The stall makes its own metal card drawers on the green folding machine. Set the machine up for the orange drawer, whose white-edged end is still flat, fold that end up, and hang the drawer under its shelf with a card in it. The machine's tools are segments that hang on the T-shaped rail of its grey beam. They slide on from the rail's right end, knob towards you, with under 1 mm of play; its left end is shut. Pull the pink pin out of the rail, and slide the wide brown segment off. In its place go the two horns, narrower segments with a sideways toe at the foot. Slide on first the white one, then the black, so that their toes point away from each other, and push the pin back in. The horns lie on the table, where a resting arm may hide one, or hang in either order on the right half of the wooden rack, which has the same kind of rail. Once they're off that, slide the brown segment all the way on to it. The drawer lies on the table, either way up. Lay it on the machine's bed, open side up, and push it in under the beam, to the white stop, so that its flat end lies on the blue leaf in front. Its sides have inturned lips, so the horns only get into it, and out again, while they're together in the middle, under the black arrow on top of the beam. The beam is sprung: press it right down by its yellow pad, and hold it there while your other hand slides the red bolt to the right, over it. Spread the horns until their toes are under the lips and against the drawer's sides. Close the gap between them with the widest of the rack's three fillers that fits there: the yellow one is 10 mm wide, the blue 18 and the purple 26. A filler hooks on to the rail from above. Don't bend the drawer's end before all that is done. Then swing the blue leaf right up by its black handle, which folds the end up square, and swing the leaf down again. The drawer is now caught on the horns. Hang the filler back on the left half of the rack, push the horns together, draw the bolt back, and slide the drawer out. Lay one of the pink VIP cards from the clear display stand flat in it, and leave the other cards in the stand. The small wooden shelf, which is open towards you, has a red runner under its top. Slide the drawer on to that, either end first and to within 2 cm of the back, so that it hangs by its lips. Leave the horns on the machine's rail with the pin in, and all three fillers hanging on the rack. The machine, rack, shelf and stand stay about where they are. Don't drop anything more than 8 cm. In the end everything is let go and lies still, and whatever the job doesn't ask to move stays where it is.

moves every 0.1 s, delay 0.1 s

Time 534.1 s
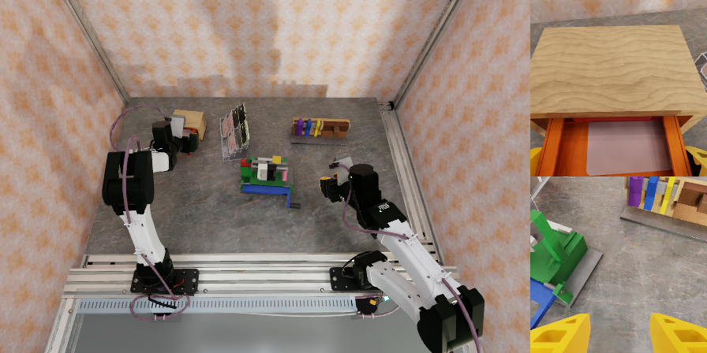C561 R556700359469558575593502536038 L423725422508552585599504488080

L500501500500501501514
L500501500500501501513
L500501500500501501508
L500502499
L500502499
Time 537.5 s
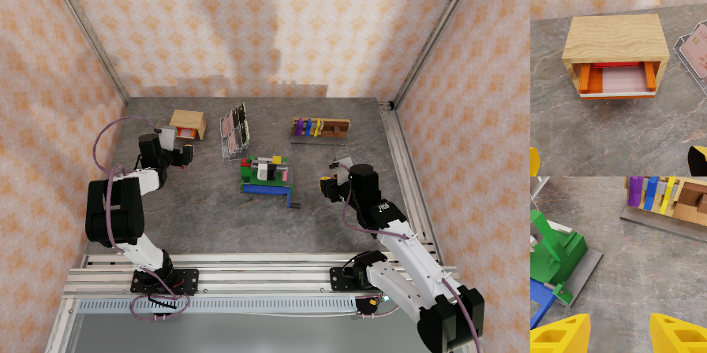C561 R556700359469558575593502536038 L420716402507552585599506488092

hold
R497494505506507501500
R495488511512513503500
R479489509516516506488
R470492506517517509488
R457499500516515511481
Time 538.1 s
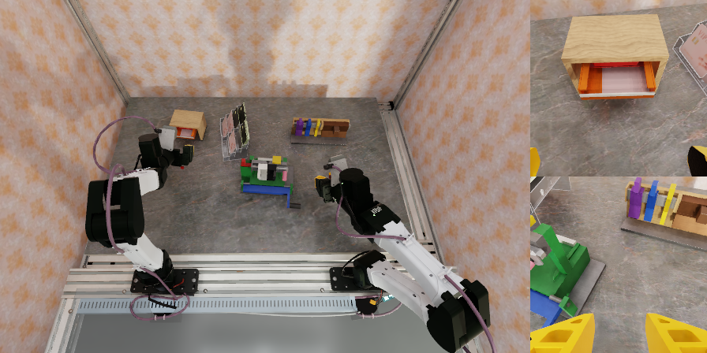C561 R547699359472550582595500533027 L420716402507552585599506488092

R453502497515515512487
R452505496512513511488
R454504495510510510494
R465502501508508509490
R470499506507505508494
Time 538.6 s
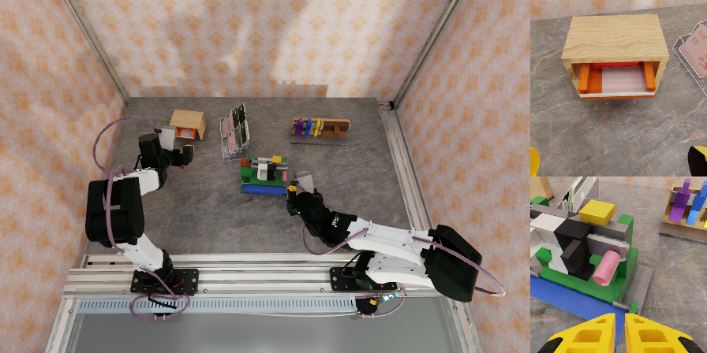C561 R525708353472543586595500531000 L420716402507552585599506488092

R484501513503504503500
R492504515500502499500
R497501511
R498499508
R497497505
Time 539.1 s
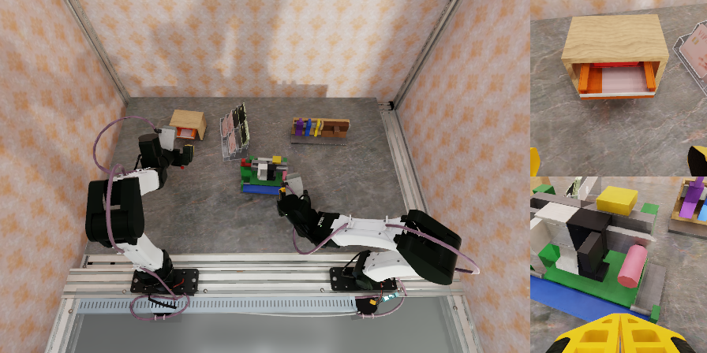C561 R522711356475544586596499529000 L420716402507552585599505488092

R496496504
R496496504
R496496504
R497497503
R498498502
hold
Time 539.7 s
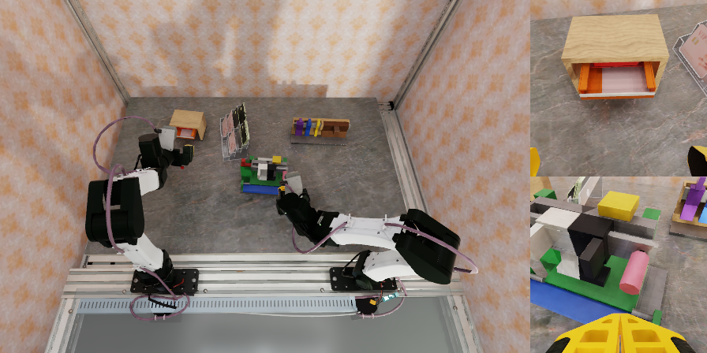C561 R521711357474543587596499529000 L420716402507552585599505488092

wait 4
R501500504500501500500
R501499507500502500500
R500499506
R500499506500502500500
R500500507
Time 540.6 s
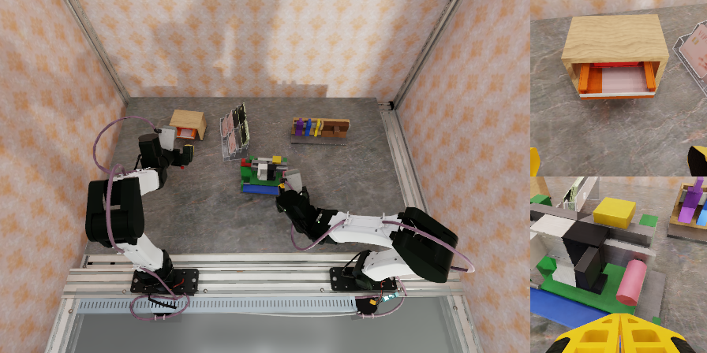C561 R521710359476543587596499527000 L420716402507552585599505489092

R501500506
R500500504500501500500
R499499503
R499499504500501500500
R500500504
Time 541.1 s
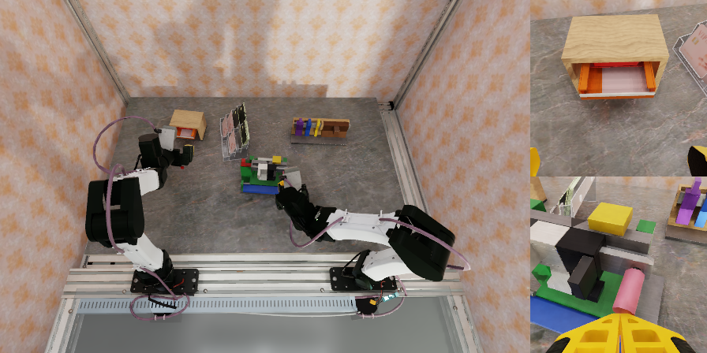C561 R521710361477543587597499526000 L420716402507552585599505489092

R501500503
R501500502
R502500502
R502500501
R502500501
R502500501
R501500501
R502500501
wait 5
R502500493
R503500486501498500500
R512502479499499497514
R522504473498501495513
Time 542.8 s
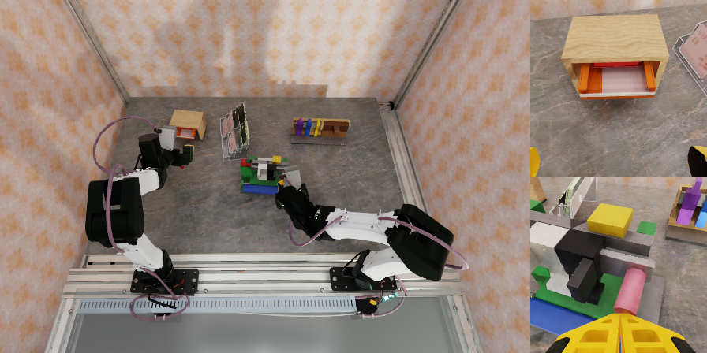C561 R521710361478543587597499525003 L420716402507552585599505489092

R525502470497501495530
R526505469496501494520
R525506469496500494528
R524506470496500494519
R514503475497498497518
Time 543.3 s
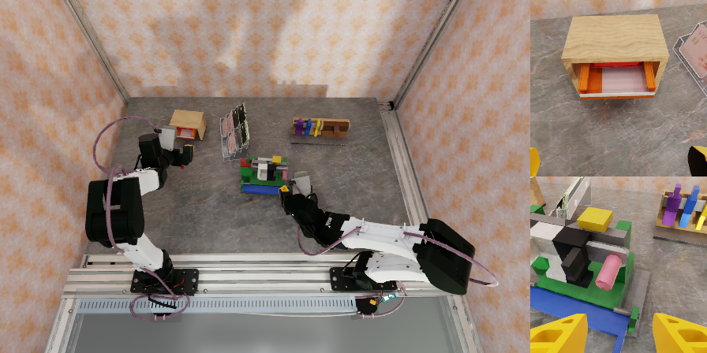C561 R527705353478541588597499525051 L420716402507552585599505489092

R505501481498496500509
R503506485498496499505
R504510487497497498500
R504512488497497497500
R503512488497497497500
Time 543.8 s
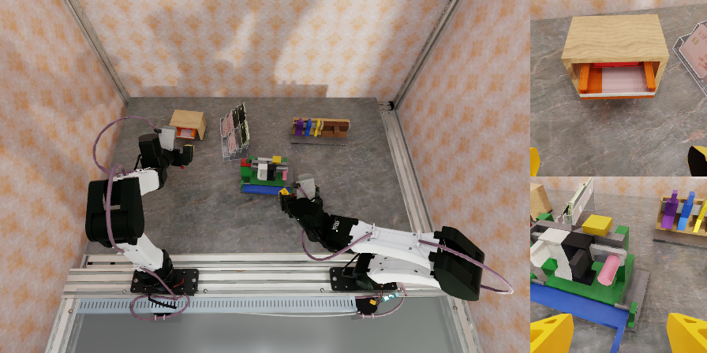C561 R528702351476539589597502526060 L420716402507552585599505489092

R504512488497497497500
R503511489497497497500
R503510491497498497500
R502507495498499498500
R502505497
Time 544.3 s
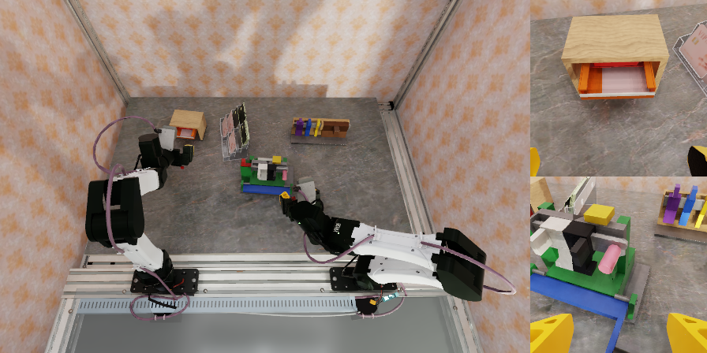C561 R528705349475542587596500528060 L420716402507552585599505489092

R501502498
hold
hold
hold
hold
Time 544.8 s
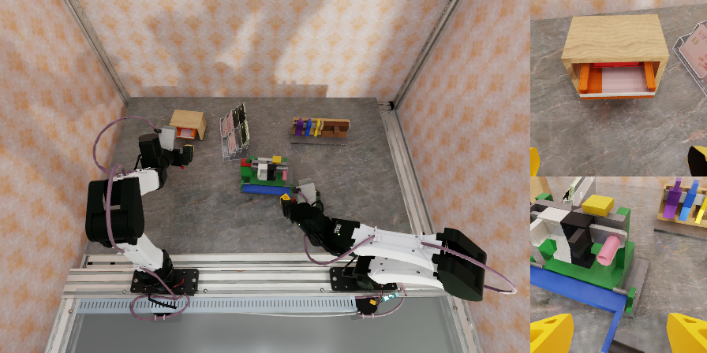C561 R529705348475543587596499528060 L420716402507552585599505489092

hold
hold
hold
hold
hold
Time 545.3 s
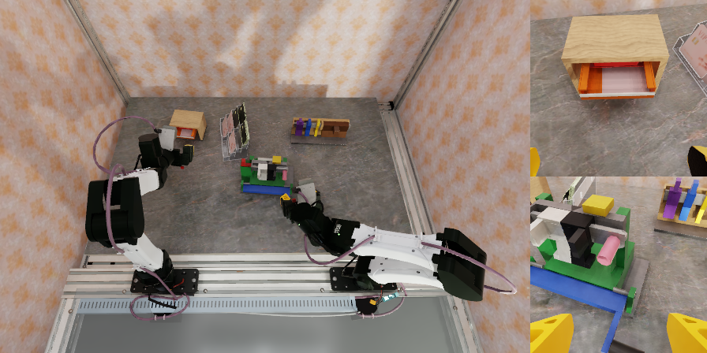C561 R529705348475543587596499528060 L420716402507552585599505489092

hold
hold
hold
hold
hold
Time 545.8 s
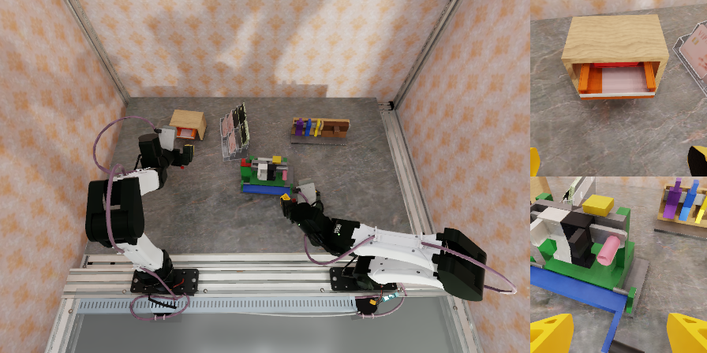C561 R529705348475543587596499528060 L420716402507552585599505489092

done
